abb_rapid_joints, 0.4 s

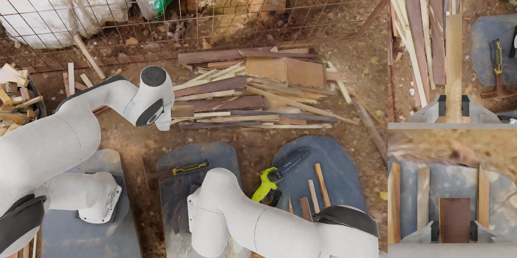R joints -97 37 -9 -127 34 160 72, -162 -734 36, 10 -1 -100, -28 96 -4, 40. L joints 3 -10 -43 -147 -11 139 95, 344 -26 257, 0 1 -100, -99 -16 0, 20. Camera 80 -170 1098, 22 3 -97, 12 -99 0
T_ROB_R: MoveAbsJ [-96.8,36.7,-9.1,-127.2,33.6,159.7,72.3], vmax, fine, tool0;
T_ROB_R: g_MoveTo 40.2;
T_ROB_L: MoveAbsJ [3.4,-10.5,-42.5,-147.3,-10.5,138.8,95.2], vmax, fine, tool0;
T_ROB_L: g_MoveTo 19.7;

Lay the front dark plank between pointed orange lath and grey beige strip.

T_ROB_R: MoveAbsJ [-99.6,39.6,-6.1,-125.2,35.9,162.6,69.2], vmax, fine, tool0;
T_ROB_R: g_MoveTo 0.0;
T_ROB_L: g_MoveTo 0.0;
